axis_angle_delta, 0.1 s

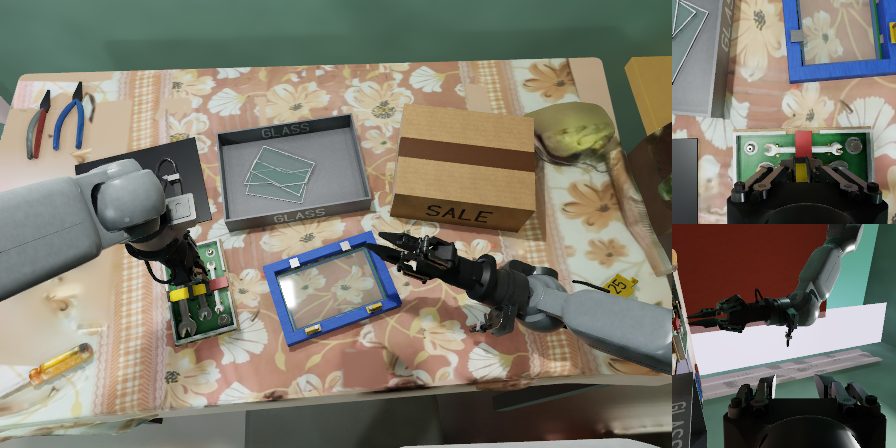R 409 -51 186, 26 91 33, 0 -35 94, 46. L 400 244 65, -1 -15 -99, -97 -23 5, 15. Camera 117 26 916, 41 -1 -91, -4 -100 0

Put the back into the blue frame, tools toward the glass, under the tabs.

right position: 0.0 0.0 0.0; rotation: -0.58 0.81 0.02 0.1
left position: -1.4 3.2 0.4; rotation: 0.99 -0.11 0.05 9.2; gripper: 1.4
